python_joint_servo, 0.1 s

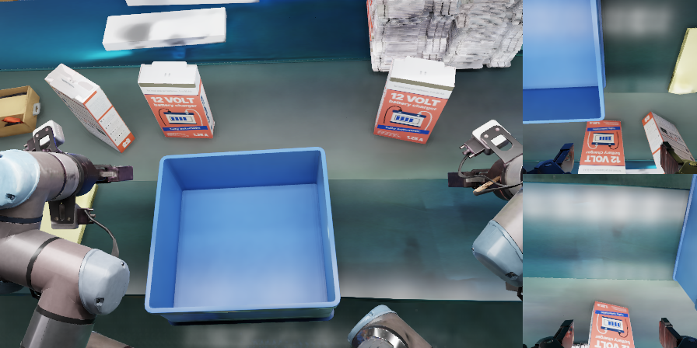R joints 46 -126 111 -93 -71 -42, 369 -360 419, 45 2 -89, -3 100 1, 87. L joints 73 -126 111 -103 -81 -15, 379 371 437, 50 1 -87, -1 100 1, 87. Camera -7 -14 1160, 46 8 -88, 3 -100 -8
right.servo_j([0.798, -2.204, 1.940, -1.631, -1.245, -0.735])
right.gripper.move(0.087)
left.servo_j([1.270, -2.202, 1.945, -1.806, -1.415, -0.254])
left.gripper.move(0.087)

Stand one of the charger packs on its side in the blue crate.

right.servo_j([0.790, -2.183, 1.951, -1.651, -1.214, -0.777])
left.servo_j([1.274, -2.186, 1.966, -1.849, -1.393, -0.275])
